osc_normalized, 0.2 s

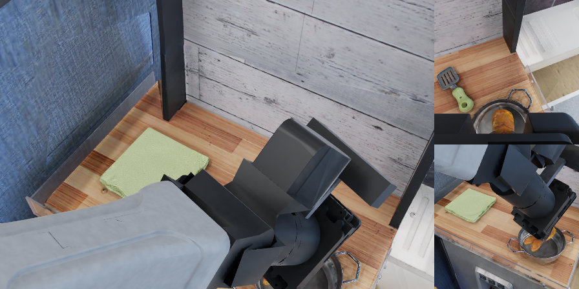R 266 -82 48, 58 -23 -78, -36 -93 1, 16. Camera 0 -141 605, 52 31 -79, 52 -86 0

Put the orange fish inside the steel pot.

[-0.002, -0.002, -0.042, 0.005, -0.005, -0.002, 1.00]
